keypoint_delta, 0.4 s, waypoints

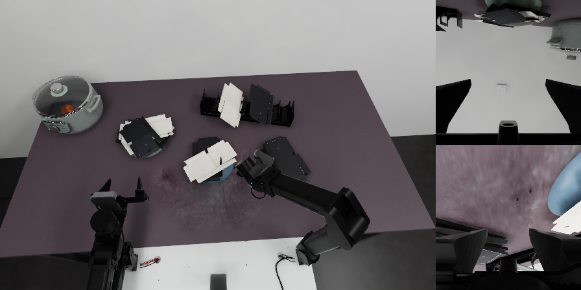R 140 913 411, 6 82 56, -89 -21 39, 59. L -334 803 329, -3 14 99, -100 9 -4, 106. Camera 986, 0 86 51, 100 1 0

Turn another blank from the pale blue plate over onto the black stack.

R492521495426495538458422543 L500500500
